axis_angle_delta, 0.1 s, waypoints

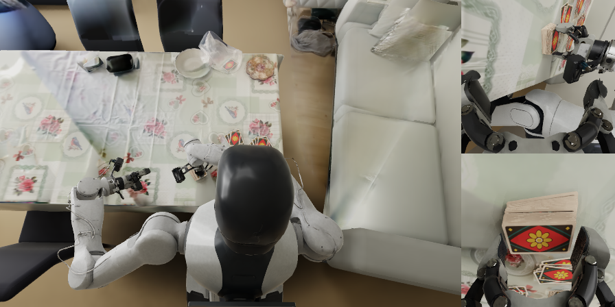R 335 199 26, -4 9 -99, 88 47 1, 88. L 270 424 115, 39 -72 -58, 28 -50 82, 120. Camera -16 34 1228, 35 0 -94, 1 -100 0

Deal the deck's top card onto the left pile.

right position: 0.1 0.0 0.1; rotation: -0.81 0.14 -0.57 0.4; gripper: 8.2
left position: 0.0 0.0 0.0; rotation: -0.06 -0.96 -0.29 0.4; gripper: 12.0
